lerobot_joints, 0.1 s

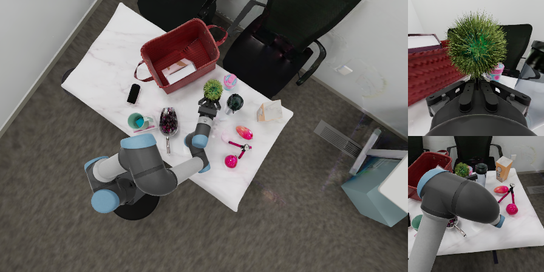R joints -147 -42 105 -214 -39 -23, 394 640 113, 4 95 -31, 100 -4 0, 7. Camera 401 364 1154, 0 4 -100, 98 21 1
{"j1.pos": -147.3, "j2.pos": -41.5, "j3.pos": 105.0, "j4.pos": -214.3, "j5.pos": -39.0, "j6.pos": -23.5, "grip.pos": 8}

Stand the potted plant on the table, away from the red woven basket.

{"j1.pos": -147.3, "j2.pos": -42.4, "j3.pos": 105.2, "j4.pos": -213.6, "j5.pos": -39.0, "j6.pos": -23.5, "grip.pos": 1}
